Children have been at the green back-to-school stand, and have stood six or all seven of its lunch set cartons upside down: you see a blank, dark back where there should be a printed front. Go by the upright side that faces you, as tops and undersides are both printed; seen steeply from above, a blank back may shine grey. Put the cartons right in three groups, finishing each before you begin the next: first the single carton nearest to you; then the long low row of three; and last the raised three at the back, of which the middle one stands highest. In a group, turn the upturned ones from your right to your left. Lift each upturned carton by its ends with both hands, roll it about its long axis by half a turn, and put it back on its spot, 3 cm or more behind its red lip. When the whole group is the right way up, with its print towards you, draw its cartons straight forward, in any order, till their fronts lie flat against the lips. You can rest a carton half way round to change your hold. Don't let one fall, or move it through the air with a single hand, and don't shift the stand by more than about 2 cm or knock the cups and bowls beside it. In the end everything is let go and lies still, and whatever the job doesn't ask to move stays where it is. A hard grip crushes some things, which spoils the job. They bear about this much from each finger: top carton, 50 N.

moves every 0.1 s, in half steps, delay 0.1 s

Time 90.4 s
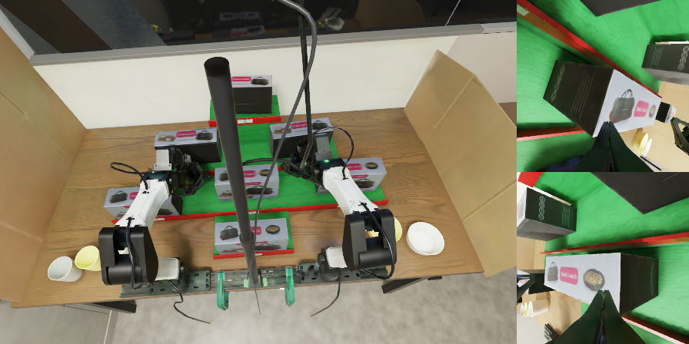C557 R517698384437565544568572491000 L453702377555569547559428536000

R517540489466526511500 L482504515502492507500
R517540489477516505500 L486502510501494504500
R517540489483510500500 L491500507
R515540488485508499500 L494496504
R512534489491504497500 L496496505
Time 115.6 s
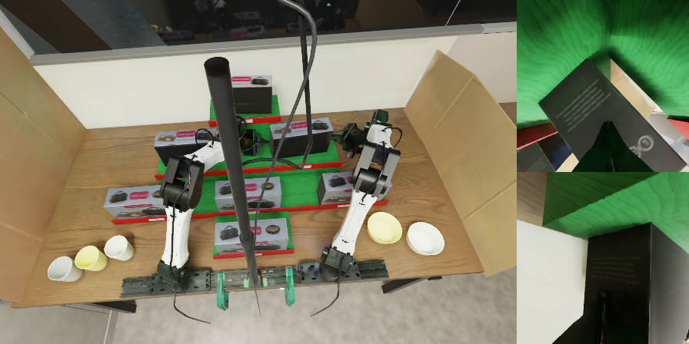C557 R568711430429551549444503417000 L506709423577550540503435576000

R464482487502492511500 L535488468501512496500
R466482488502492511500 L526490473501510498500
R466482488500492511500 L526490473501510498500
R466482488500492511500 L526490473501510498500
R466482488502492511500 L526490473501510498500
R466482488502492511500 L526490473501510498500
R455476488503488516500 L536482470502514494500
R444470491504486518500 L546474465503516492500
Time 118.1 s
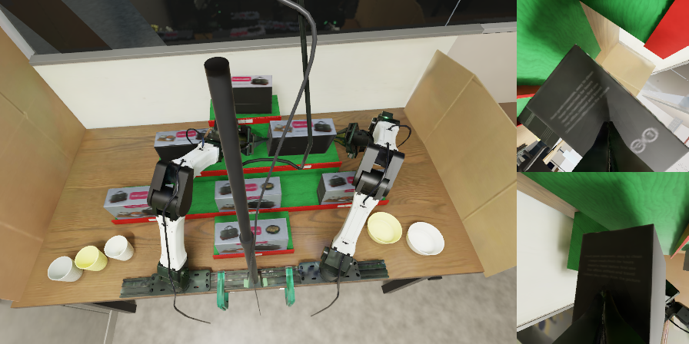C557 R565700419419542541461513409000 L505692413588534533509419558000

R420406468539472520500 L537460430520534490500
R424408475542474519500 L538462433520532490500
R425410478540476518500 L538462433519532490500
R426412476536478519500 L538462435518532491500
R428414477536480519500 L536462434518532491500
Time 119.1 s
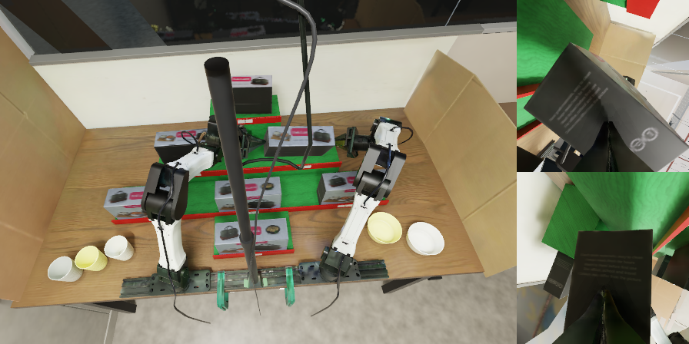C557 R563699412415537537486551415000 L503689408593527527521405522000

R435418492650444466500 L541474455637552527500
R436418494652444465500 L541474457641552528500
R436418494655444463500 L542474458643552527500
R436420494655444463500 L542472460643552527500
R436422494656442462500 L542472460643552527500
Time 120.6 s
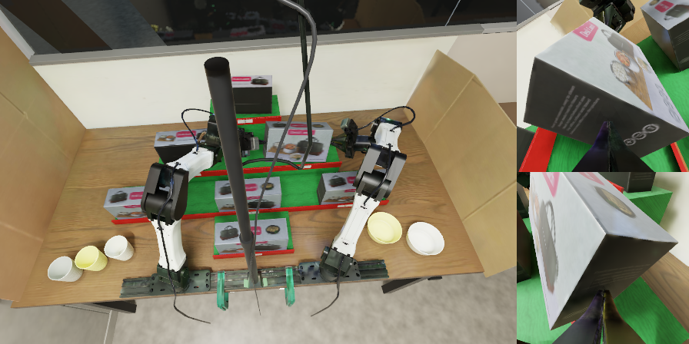C557 R563698413414535538537490592000 L502690407593525527504565424000

R437426493532484511500 L542474458522522499500
R436428494523486514500 L542474458514520496500
R437428493520488516500 L542474458510518497500
R438426495517488517500 L542474458508518496500
R437428493517488517500 L542474458508518496500
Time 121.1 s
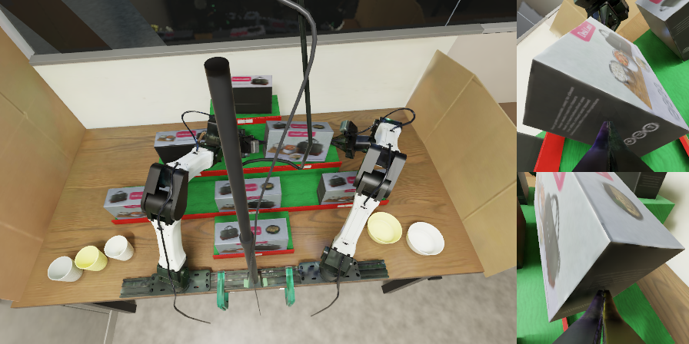C557 R563698413414535538535484592000 L502690407593525527502569428000

R443442499516488514500 L553470459512520496500
R448458503518490510500 L563468461515522495500
R453464519528488510500 L576476478526518499500
R455470533537488509500 L586486492535514502500
R456458535545488510500 L583506510538504507500
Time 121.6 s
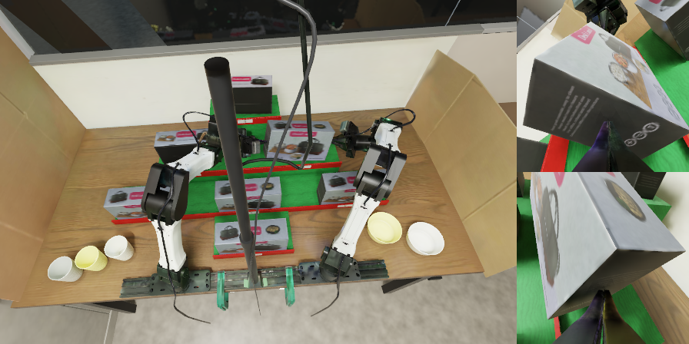C557 R565699416416535542533472590000 L505688408593523528501575434000

R453450530547488512500 L578526519536498513500
R447448519541486517500 L570552518531496515500
R438438512539484520500 L564564516529496514500
R436454507534482523500 L562558511530498511500
R434474502529480527500 L561554502528500510500
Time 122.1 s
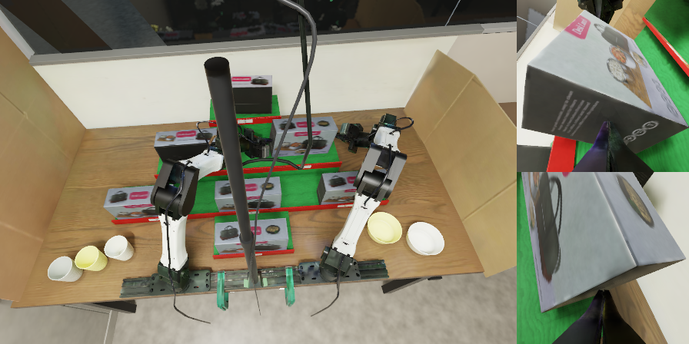C557 R570703426421532553529445578000 L509697416588524541499587451000

R431486492518478528500 L560552487521504507500
R428494487509478529500 L558550474511508506500
R429502485505478529500 L557542465507514505500
R431498486503478529500 L559524459504518501500
R435500486499480527500 L554516462504518499500
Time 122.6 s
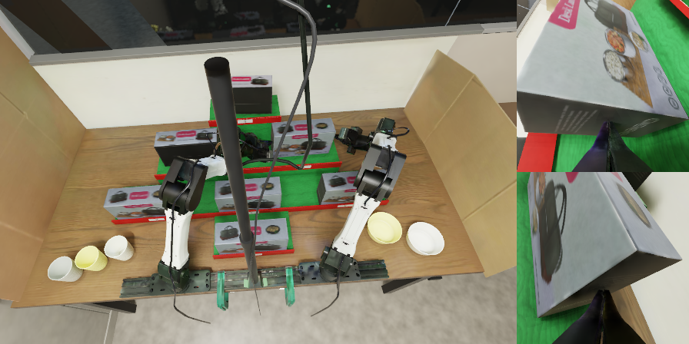C557 R570707427421528555530439574000 L509707421583526550498590457000

R439500487500480523500 L551510463503518499500
R441502486499482521500 L549512462503516499500
R445502489500484519500 L547512463501516498500
R449506488498484516500 L546514465500516500500
R449510488497486516500 L544518467498516499500
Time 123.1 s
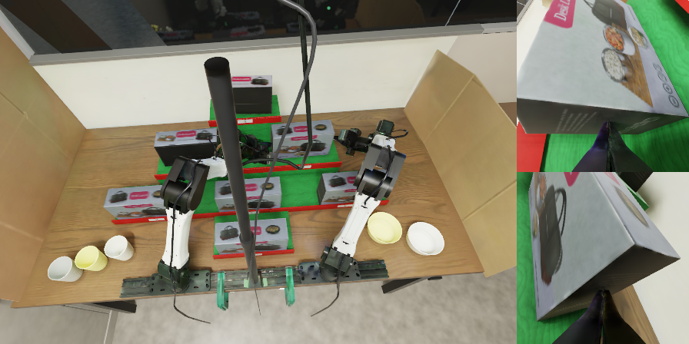C557 R570708427421527554530440574000 L508709421582526551497591458000

R453514490497486514500 L541524468498514499500
R455518490495488513500 L538526469497514501500
R455518490495488513500 L539526467497514501500
R455518490495488513500 L539526467496514501500
R455518490495488513500 L539526467496514501500
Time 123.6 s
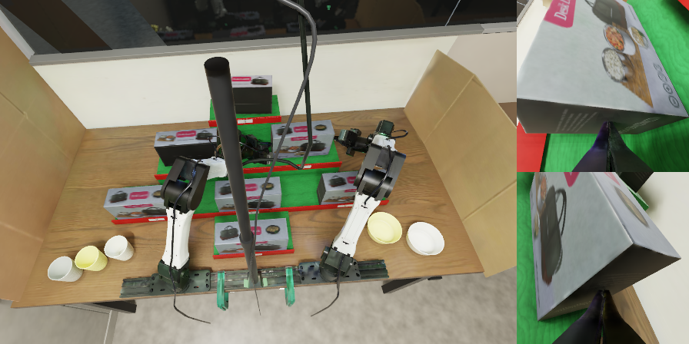C557 R570708427420527554530439574000 L508709421582526552497591458000

R455518490493488513500 L539526467496514501500
R453516490493488514500 L539526467496514501500
R455516490493488513500 L539526467496514501500
R455516490493488513500 L539526467496514501500
R455516490495488513500 L539526467496514501500
R479520495494494506500 L514532484494504504500
R503526497494500500500 L489540500494496506500
R507526498494502498500 L484540503494494506500
R529530502494508492500 L462546518492484510500
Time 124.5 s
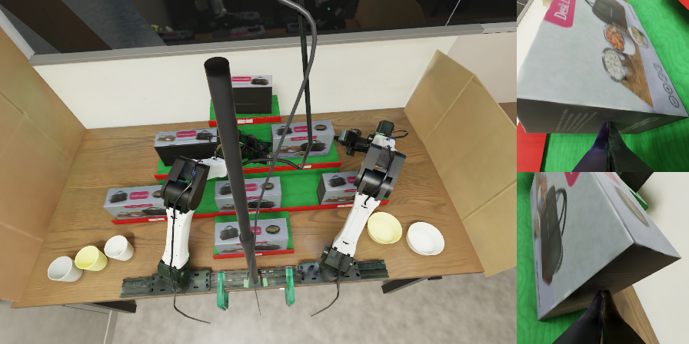C557 R570708426420527554530439574000 L508709421582526552497591458000

R553534506495514485500 L437554535492474512500
R557536507495516483500 L432554537492474512500
R551508512502512482500 L441524534497478509500
R546476519509510482500 L446494532502480507500
R540448525516506480500 L446468534506482508500
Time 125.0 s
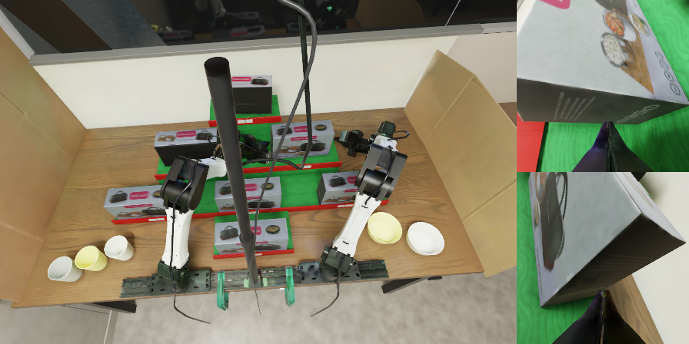C557 R573709427423531556529438573000 L506710423579528555497590458000

R538432526520506479500 L445438536510482508500
R531424528523504478500 L432408542513482511500
R524416530525502477500 L426382548519482513500
R519406536528502476500 L421374549521484514500
R518406540530502475500 L421382544520486516500
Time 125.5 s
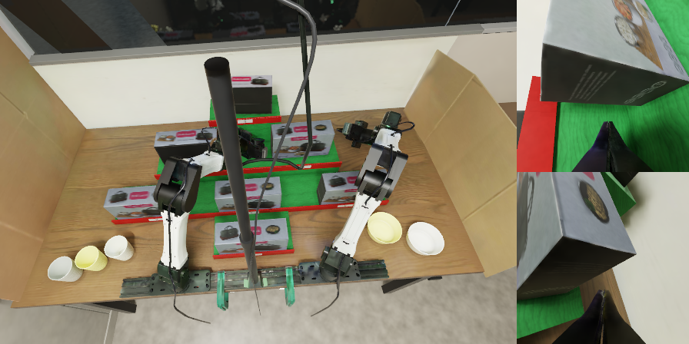C557 R576698433425530559524429566000 L499702425575535557492589455000

R501410539531500473500 L418394539520488516500
R491412537531498473500 L418398535520490516500
R482416534531498473500 L414402533521490514500
R479414531533498473500 L412400533521492514500
R470422530533498473500 L408406531521492512500
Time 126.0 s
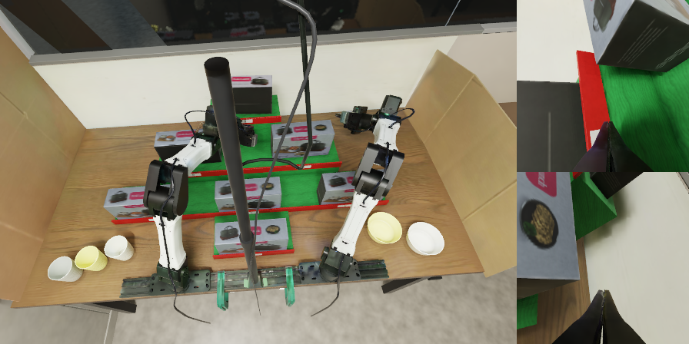C557 R571687440425528560513417555000 L488689429570540560485590458000

R465422532535498472500 L405412530524492511500
R458422534535498474500 L401420529525494509500
R456424533535500474500 L397428527525494507500
R456440533531500479500 L398442525523494506500
R458456534528502482500 L399456522522494504500
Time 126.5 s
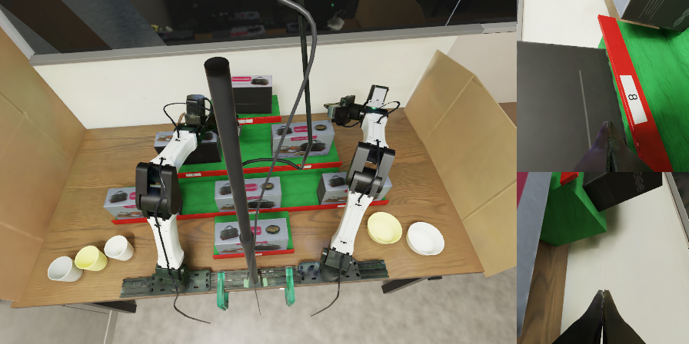C557 R558680446423526559500409540000 L473681434567536564482592467000

R463480532520504486500 L405480522518496504500
R470506530510504489500 L412506522512496502500
R470522532508504490500 L413508524512496502500
R466530537510504491500 L413510529512496502500
R458536540513502492500 L407514535512494502500
